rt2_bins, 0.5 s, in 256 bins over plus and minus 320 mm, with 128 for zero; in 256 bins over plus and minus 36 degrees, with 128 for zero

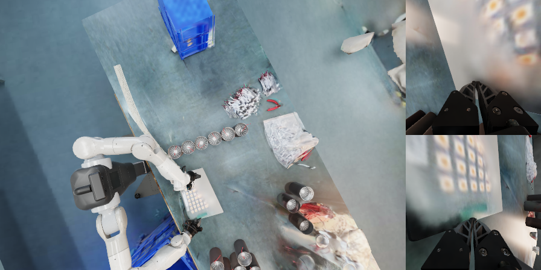R 371 -503 78, 57 11 -81, 82 -11 56, 0. L 449 -169 74, 32 -11 -94, -91 23 -34, 0. Camera 573 30 1333, 2 5 -100, 95 -32 0

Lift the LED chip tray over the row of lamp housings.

0 128 128 120 127 129 128 255 128 128 120 128 129 128 255
